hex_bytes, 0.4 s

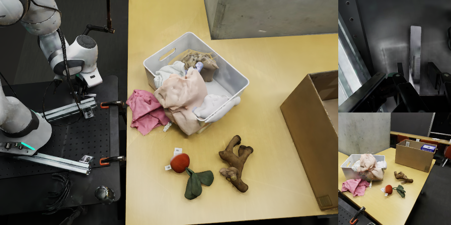R -412 1023 627, -32 95 -6, 10 9 99, 40. Camera 1041, 0 89 45, 100 0 0

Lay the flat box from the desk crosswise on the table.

7ED7FD8318008008008C9
